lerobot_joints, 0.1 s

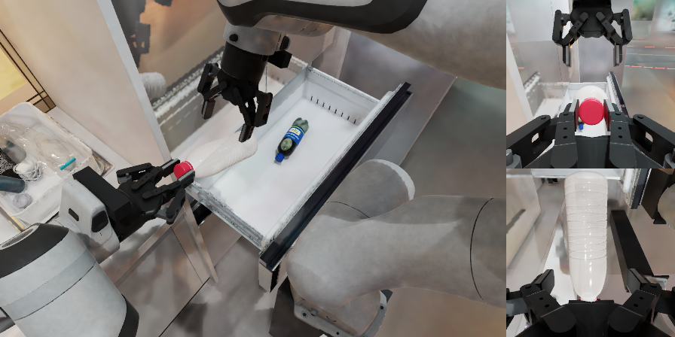R joints -1 -43 -23 -152 13 102 24, 292 -289 604, 0 50 -87, -100 0 0, 85. L joints -36 -18 -2 -155 -109 126 93, 296 -166 590, 0 -96 -26, -100 0 -1, 29. Camera -10 -4 1098, 34 -42 -84, -78 -62 -1
{"right_j1.pos": -1.0, "right_j2.pos": -43.2, "right_j3.pos": -23.3, "right_j4.pos": -151.9, "right_j5.pos": 12.8, "right_j6.pos": 101.5, "right_j7.pos": 24.1, "right_grip.pos": 100, "left_j1.pos": -36.4, "left_j2.pos": -18.2, "left_j3.pos": -1.8, "left_j4.pos": -155.1, "left_j5.pos": -108.8, "left_j6.pos": 126.2, "left_j7.pos": 92.8, "left_grip.pos": 35}

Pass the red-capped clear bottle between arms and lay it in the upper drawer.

{"right_j1.pos": -1.0, "right_j2.pos": -43.2, "right_j3.pos": -23.3, "right_j4.pos": -151.9, "right_j5.pos": 12.8, "right_j6.pos": 101.5, "right_j7.pos": 24.1, "right_grip.pos": 100, "left_j1.pos": -36.4, "left_j2.pos": -18.9, "left_j3.pos": -1.9, "left_j4.pos": -155.7, "left_j5.pos": -109.3, "left_j6.pos": 126.5, "left_j7.pos": 93.1, "left_grip.pos": 0}
